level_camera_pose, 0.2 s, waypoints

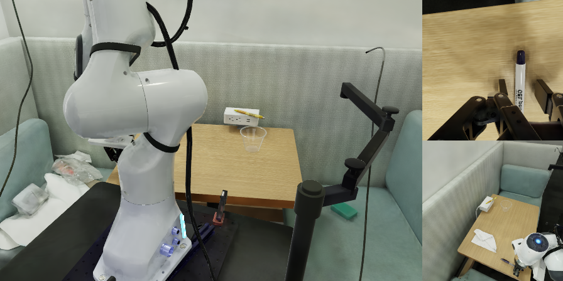R -291 667 962, 0 100 0, -97 0 23, 38. Camera 679, 0 50 87, 100 0 0
R427667490500600500403500523038

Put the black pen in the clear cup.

R427666490500600500403500523038
